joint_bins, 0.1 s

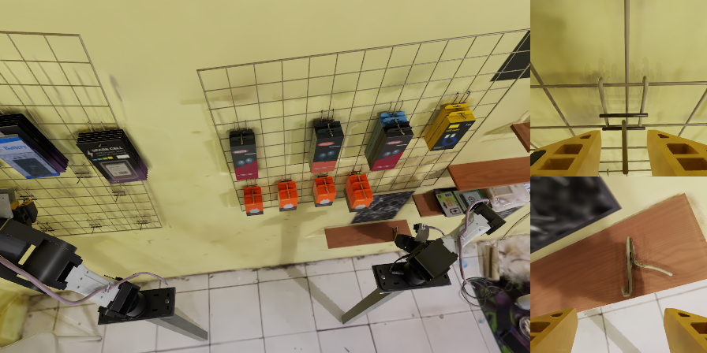R joints -62 191 75 42 -42 -36, 227 -591 -175, 68 14 -72, -21 -91 -37, 56. L joints 66 93 53 -2 55 44, 281 701 358, 92 7 -38, 2 -99 -14, 29. Camera -192 29 1144, 52 -3 -85, -10 -99 -2

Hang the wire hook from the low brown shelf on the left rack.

129 129 130 128 128 129 154 129 127 128 126 129 129 82
